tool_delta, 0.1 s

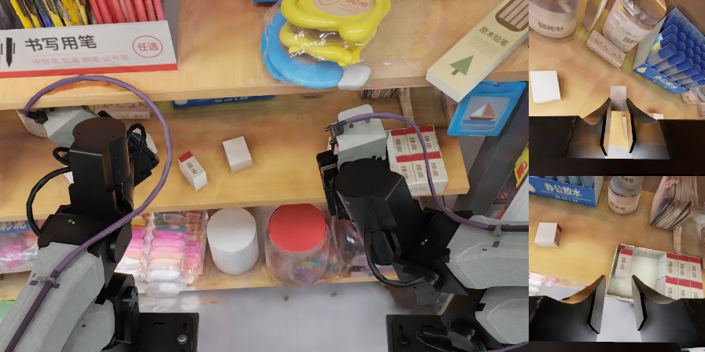R 90 782 473, -21 34 92, 96 -12 27, 36. L -210 767 511, -16 40 90, 81 -47 35, 19. Camera 853, -3 86 51, 100 3 0

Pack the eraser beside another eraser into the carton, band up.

R515487480530507450512 L493553480484489445488
